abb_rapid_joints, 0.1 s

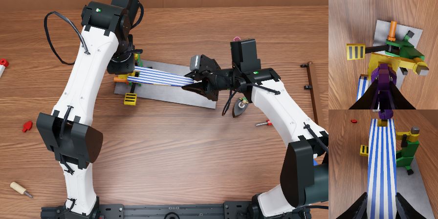R joints 11 98 67 -26 -54 -52, 364 -45 171, 17 85 -50, 98 -19 2, 30. L joints -18 121 128 -91 -2 -109, 404 132 205, 10 0 -99, 99 2 10, 9. Camera 27 32 912, 33 -1 -95, -2 -100 0
T_ROB_R: MoveAbsJ [11.1,97.9,66.9,-25.5,-54.1,-51.7], vmax, fine, tool0;
T_ROB_R: g_MoveTo 30.1;
T_ROB_L: MoveAbsJ [-17.8,121.3,128.2,-90.8,-1.8,-108.6], vmax, fine, tool0;
T_ROB_L: g_MoveTo 8.7;

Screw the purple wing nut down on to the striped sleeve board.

T_ROB_R: MoveAbsJ [11.4,98.6,67.4,-25.0,-54.3,-51.7], vmax, fine, tool0;
T_ROB_R: g_MoveTo 0.0;
T_ROB_L: MoveAbsJ [-18.2,121.5,128.5,-91.0,-0.6,-108.4], vmax, fine, tool0;
T_ROB_L: g_MoveTo 0.0;
